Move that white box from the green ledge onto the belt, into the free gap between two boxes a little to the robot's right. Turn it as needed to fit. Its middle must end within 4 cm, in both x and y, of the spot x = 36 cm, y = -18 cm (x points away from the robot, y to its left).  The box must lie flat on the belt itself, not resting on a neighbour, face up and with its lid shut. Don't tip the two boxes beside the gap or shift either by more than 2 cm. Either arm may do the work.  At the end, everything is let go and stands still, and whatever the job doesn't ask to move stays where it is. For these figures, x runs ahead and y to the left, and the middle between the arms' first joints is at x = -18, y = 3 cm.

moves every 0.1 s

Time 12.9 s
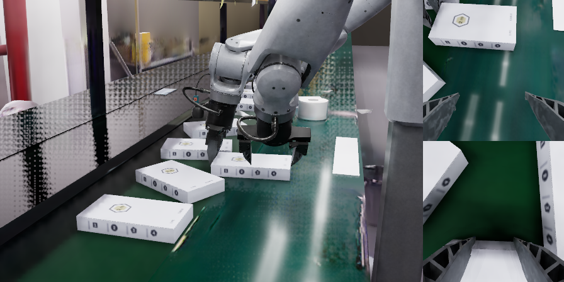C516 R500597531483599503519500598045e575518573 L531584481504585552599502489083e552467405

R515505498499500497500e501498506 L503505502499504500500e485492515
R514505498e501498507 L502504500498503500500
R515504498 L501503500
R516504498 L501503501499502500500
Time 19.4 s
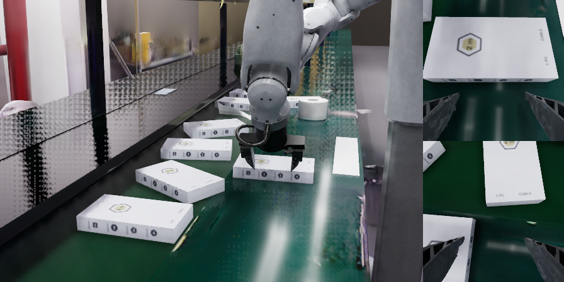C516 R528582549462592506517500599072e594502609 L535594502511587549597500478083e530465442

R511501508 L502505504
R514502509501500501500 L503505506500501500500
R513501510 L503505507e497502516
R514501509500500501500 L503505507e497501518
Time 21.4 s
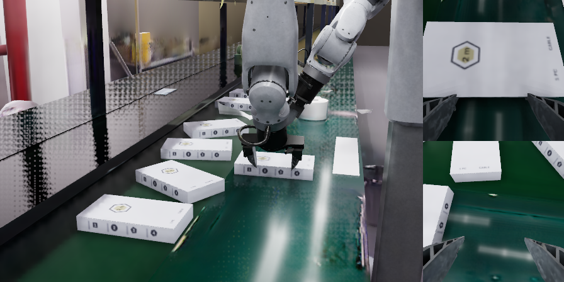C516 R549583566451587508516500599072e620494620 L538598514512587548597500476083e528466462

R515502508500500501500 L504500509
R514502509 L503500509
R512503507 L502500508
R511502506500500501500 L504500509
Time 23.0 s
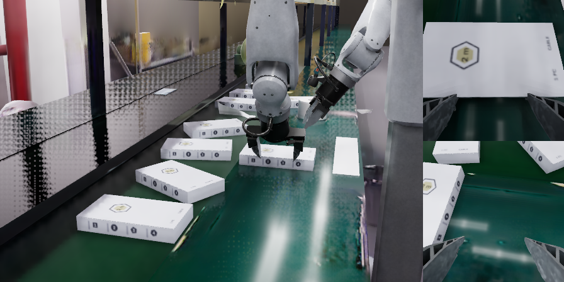C516 R567585577444582509515500599072e638483622 L542597532513587548596500473083e531466479

R515502508500501501500 L506501514500501500500e505500517
R515502508 L506501514e506499519
R512503506500500500500 L505500509
R511502506501500501500 L504500509
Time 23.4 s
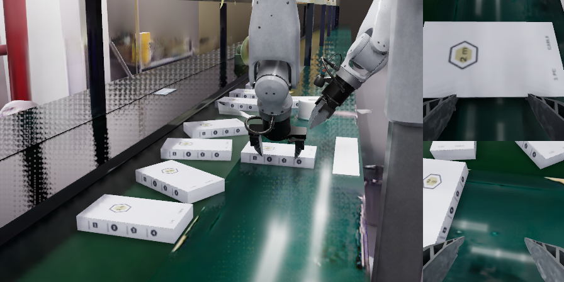C516 R572586580442581509515500599072e642480622 L544598536513587548596500473083e533466484

R513503507501500502500 L504500513
R516504508 L506499516
R517504509500501501500 L508500515e507500515
R515503508 L508500514e507500516
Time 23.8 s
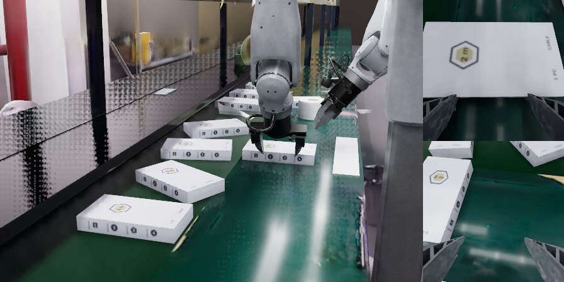C516 R577587582440579509515500599072e645478621 L545598542513587548596500473083e534466488

R516504508501500500500 L506500513
R515503508501500501500 L504500513
R511502505 L504500510
R509502503 L506500510
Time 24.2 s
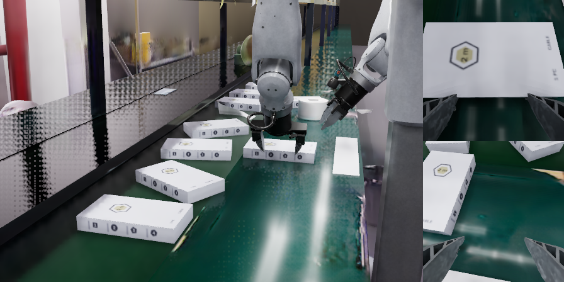C516 R581587584439578510515500599072e646476621 L546598546513587548596501473083e536466491

R508502503500500501500 L507501512500499499500
R510502504 L509500516
R510503504500500501500 L508500515
R509502504 L507500516
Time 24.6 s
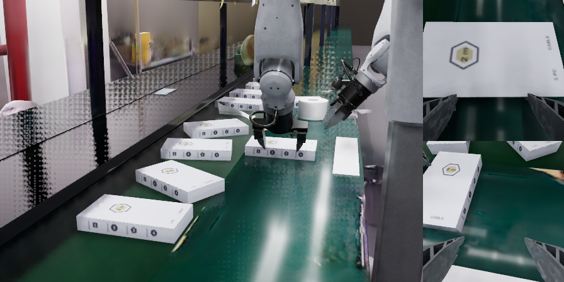C516 R584588585437577509515500599072e647475621 L548597552512587548597501474083e537467493

R510503504501501501500 L508501515500499499500
R508502503 L508500513
R506502500 L507500513
R503501500 L506500514501499500500
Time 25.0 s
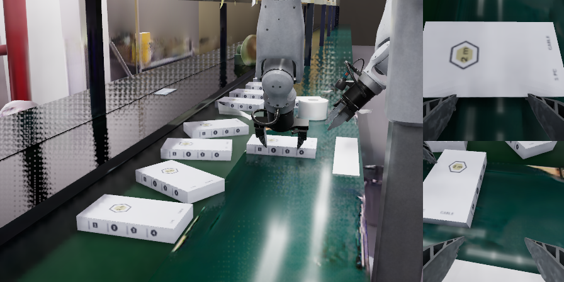C516 R586588586436576510515499599072e647475621 L549597557512587548597501476083e538469496

L508500516
L508501515500499499500
L508500516
L508500515500499499500
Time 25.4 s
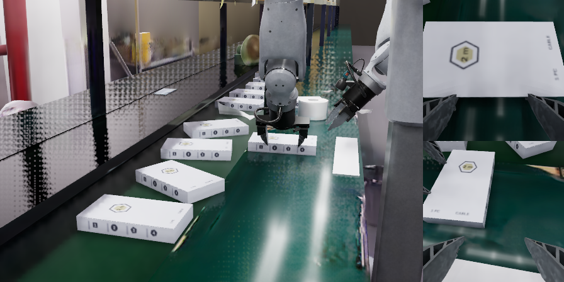C516 R586589586436576510515499599072e647475621 L551598562511587548597501477083e540470498

L508500513
L507500512500499500500
L506500512500498500500
L506500512
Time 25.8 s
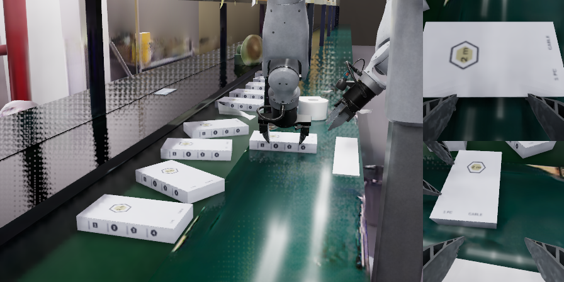C516 R586589586436576510516499599072e647475621 L552597567509587548598501480083e541471500

L506501511501499499500
L506501510
L506500509
L505500508500499499500
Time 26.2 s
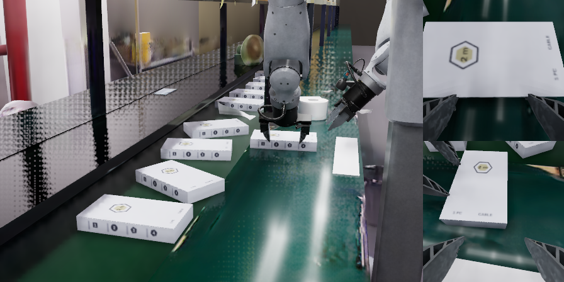C516 R587589586436576510516499599072e647475621 L553598571509587549598501481083e542473501

L505500507
L505500507
L505500506500499500500
L504500504
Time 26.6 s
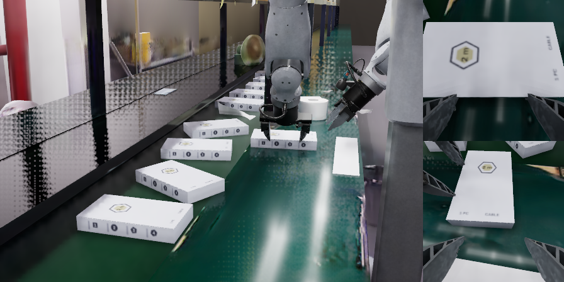C516 R587589586436576510516499599072e647475621 L554597573508587549598501482083e543473502

L505501503
L504501504
L504500505
L505500505500499499500
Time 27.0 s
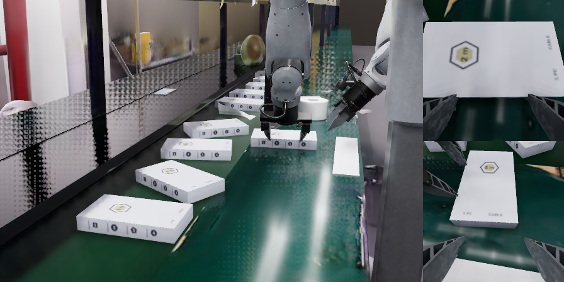C516 R587589586436576510516499599072e647475621 L554597574508587549599501483083e543474503

L505500505
L505500505
L504500505
L504501504500499499500
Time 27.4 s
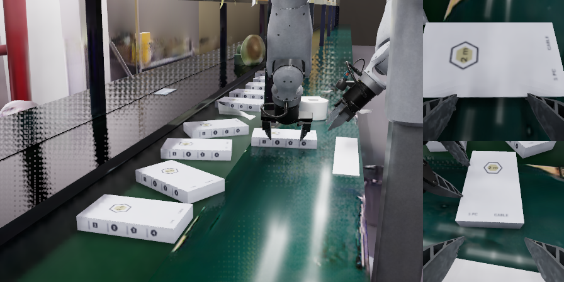C516 R587589586436576510516499599072e647475621 L555597576507587549599501484083e544474504

L504501503
L503501504
L503501504
L503501502
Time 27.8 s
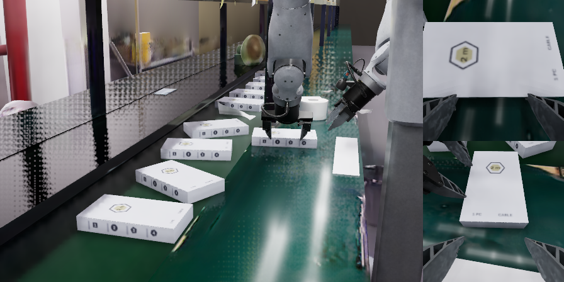C516 R587589586436576510516499599072e647475621 L555597577507587549599501485083e546474506

L503501500
L503501500
L503501500
L502500500
hold
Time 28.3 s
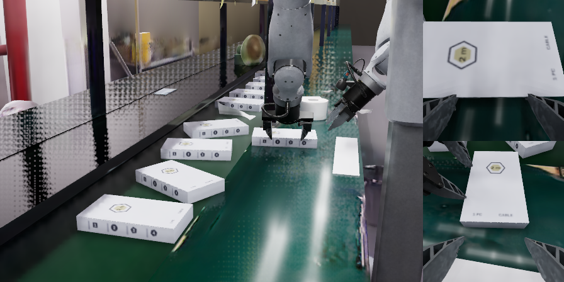C516 R587589586436576510516499599072e647476621 L556598577508587549599500484083e546474506

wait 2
R499504500 L499498494
R498508500 L498497489
R498510500 L496496485
R498510500 L494495484
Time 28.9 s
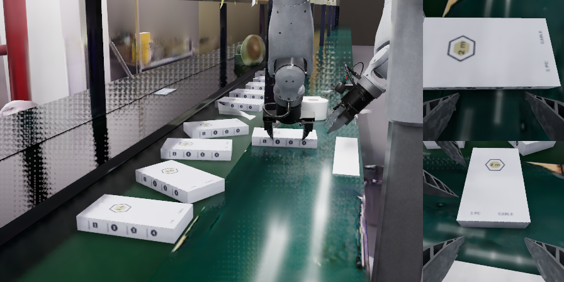C516 R586592587436576511516499599072e645478621 L556596574508587549599499484083e544472504

R498510499 L494496485e491494488
R497508499 L494494486e490494487
R496506499 L496492487
R494505500 L495492487
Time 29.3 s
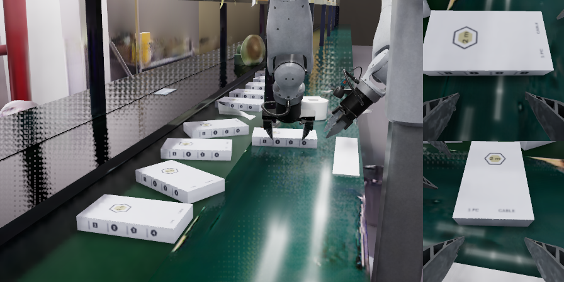C516 R585595587437577511516499599072e643481621 L555594568508587549599500484083e541469500

R493504500 L494492488
R492504500 L494492487
R493504500 L493492486
R492504501 L493492486
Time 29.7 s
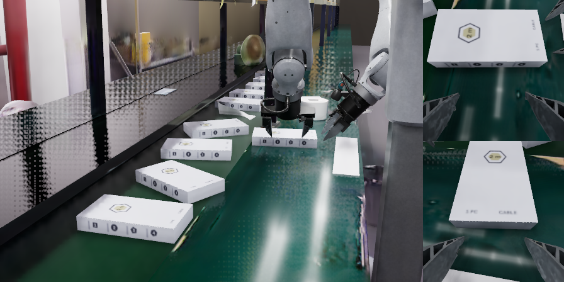C516 R583597587437577511516499599072e642483622 L553591563508587549599499484083e540465497

R492504501 L493492487
R492502501 L493493486
R493500500 L493494486
R492499501 L493495485
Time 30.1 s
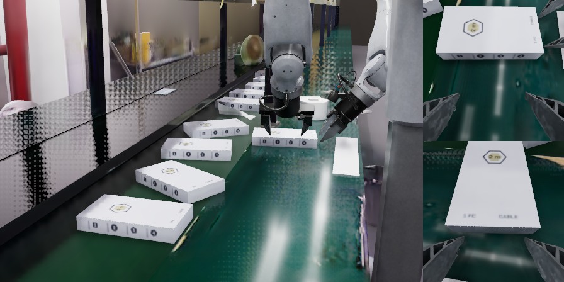C516 R581598588437577511516499599072e641484622 L551588558508587549599500484083e538461494

R492499501 L493495485
R492499502 L493496485
R492499501500499501500 L493495486
R492499501 L493495485
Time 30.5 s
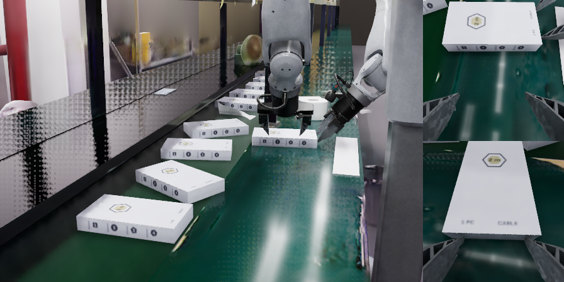C516 R580598588436577510515499599072e640484622 L549587553508587549599500484083e537458491

R492499501500498500500 L494495486
R488499503500497500500 L494497486
R484498506500497501500 L494498486
R482498507500497501500 L493498485
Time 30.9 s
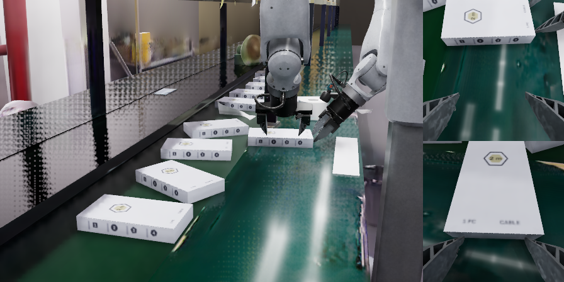C516 R576598589437577507511500599072e640483622 L548586548508587549599500484083e536456488

R482498507500496501500 L494498485
R484498506501497501500 L494498488e502493499
R485498506501498501500 L496499493e503495503
R483498504500497501500 L498500497
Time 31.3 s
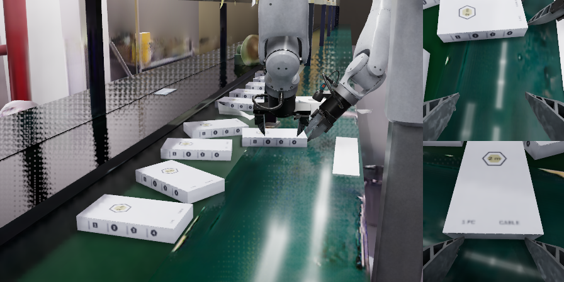C516 R571598591436577504507500600072e640483622 L546585544508587549599500484083e537455487

R481498505500496501500
R481498505500496501500
R482498505500496501500
R486497503
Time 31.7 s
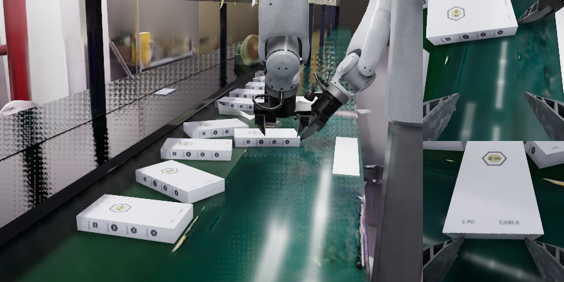C516 R565598593436577501501500600072e638484622 L546585544508587549599500484083e537455488

R486497503501498501500
R484498502
R481498502500497501500
R481498502500496501500 Le503498505
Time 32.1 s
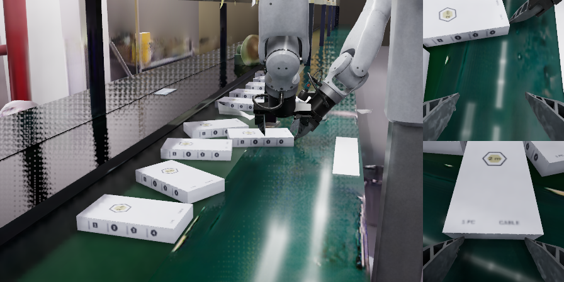C516 R560598593436577499497500600072e637484622 L546585544508587549599500485083e537454488

R481498503500497501500 Le503498505
R486497502
R486497501
R484498500500498501500
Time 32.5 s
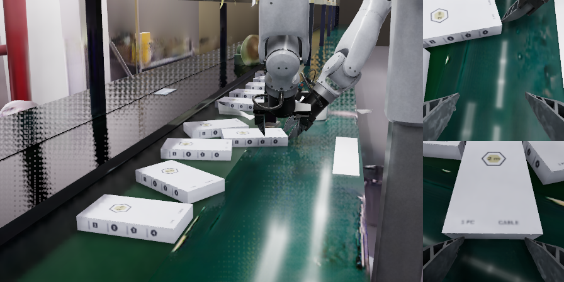C516 R555598594436577497495500600072e635485622 L546585544508587549599500484083e537454489

R481498500
R481498500500498501500
R483498500
R482497500
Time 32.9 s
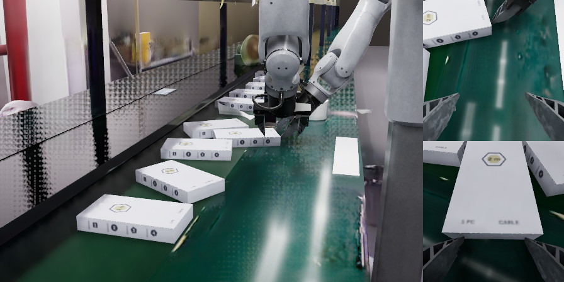C516 R550598595436577496493500600072e632487622 L546585544508587549599500484083e537454489

R483498499
R483497498500499501500
R489498499
R489497499
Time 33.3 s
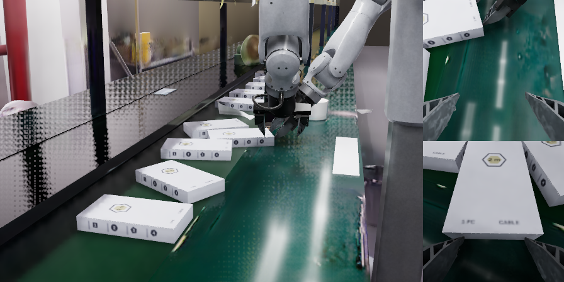C516 R545598594436577495492500600072e630488622 L546585544508587549599500484083e537454489

R489498499
R487497499
R489498499
R489498499
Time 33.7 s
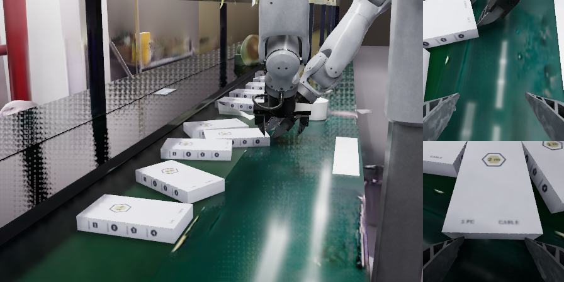C516 R542598594436577495492500600072e628489622 L546585544508587549599500484083e537454489

R490498499500499500500
R490497499
R490497499
R491497499
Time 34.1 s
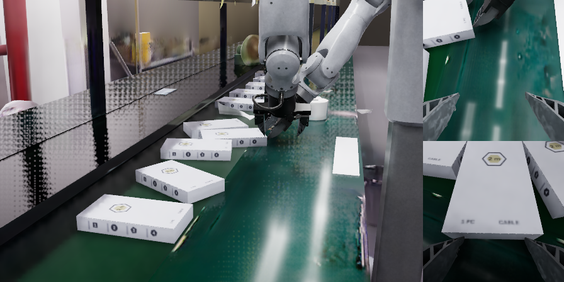C516 R540598594436577495492499600072e627490622 L546585544508587549599500484083e537454489

R492497499
R493497499
R493497499
R492498499
